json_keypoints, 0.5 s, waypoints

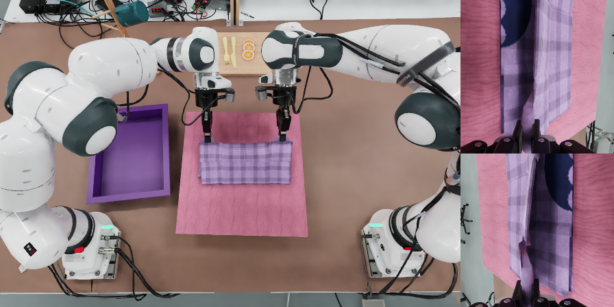R 296 -149 170, -78 0 -62, 62 1 -78, 12. L 303 110 151, -77 1 -63, -63 -3 77, 12. Camera -87 23 1038, 35 1 -94, -1 -100 -1
{"right": {"points": [390.0, -148.9, 244.6, 286.3, -149.0, 182.2, 306.2, -148.8, 157.3]}, "left": {"points": [395.6, 108.7, 227.0, 292.6, 109.9, 163.3, 312.8, 110.8, 138.7]}}

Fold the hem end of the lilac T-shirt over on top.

{"right": {"points": [403.4, -140.6, 221.2, 289.9, -141.9, 174.2, 319.7, -142.2, 131.2]}, "left": {"points": [402.8, 97.3, 220.6, 289.8, 95.8, 172.8, 319.4, 96.0, 130.5]}}
